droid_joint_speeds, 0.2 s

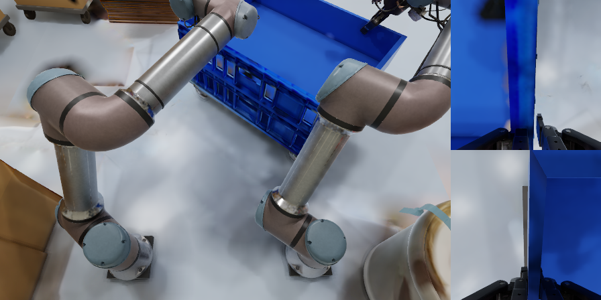R joints 53 -57 48 -83 -67 -84, 726 -550 354, 26 30 -92, -74 67 1, 13. L joints 50 -65 58 -84 -72 -87, 655 38 357, 20 23 -95, -74 67 1, 14. Camera -150 -43 1012, 49 1 -87, -1 -100 -2

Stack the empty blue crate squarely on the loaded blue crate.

[0.00, -0.01, 0.03, -0.02, 0.00, 0.00, 1.00, 0.00, 0.00, 0.02, -0.02, 0.00, 0.00, 1.00]
